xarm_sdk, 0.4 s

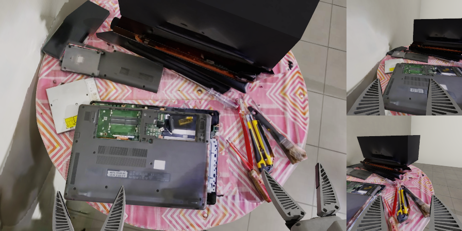R 515 -219 126, 90 2 -44, 2 -100 -1, 119. L 509 227 129, 90 0 -43, -1 -100 -2, 119. Base. Camera 494 101 770, 26 -10 -96, -10 -99 7
right.set_servo_cartesian([515.2, -219.1, 126.2, -179.3, -64.1, 0.3])
right.set_gripper_position(841)
left.set_servo_cartesian([509.3, 226.9, 128.8, -177.0, -64.2, -3.6])
left.set_gripper_position(842)
base.move(0.0, 0.0, 0.0)

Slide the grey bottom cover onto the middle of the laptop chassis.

right.set_servo_cartesian([515.2, -219.1, 126.3, -179.3, -64.1, 0.3])
left.set_servo_cartesian([509.3, 226.9, 129.0, -177.0, -64.2, -3.6])
base.move(19.5, -0.6, 0.0)
